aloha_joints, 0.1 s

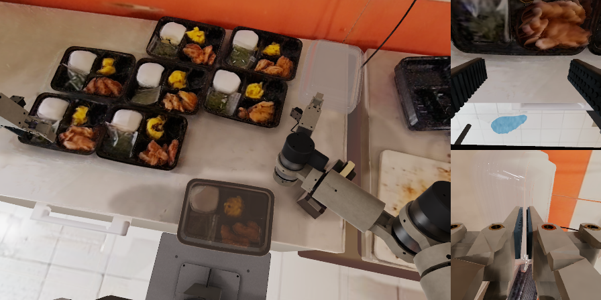R joints -26 97 7 -52 -8 75 -1, 662 -249 51, 90 -28 -34, 34 -3 94, 4. L joints -142 -63 125 -115 -66 132 -62, 384 451 128, 1 -1 -100, -1 -100 1, 76. Camera 192 -61 764, 35 7 -94, 17 -98 -1
[-2.473, -1.099, 2.176, -2.014, -1.160, 2.305, -1.079, 1.00, -0.450, 1.698, 0.119, -0.908, -0.141, 1.313, -0.014, 0.05]

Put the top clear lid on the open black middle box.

[-2.473, -1.099, 2.176, -2.014, -1.160, 2.305, -1.079, 1.00, -0.439, 1.698, 0.112, -0.921, -0.153, 1.329, -0.012, 0.00]
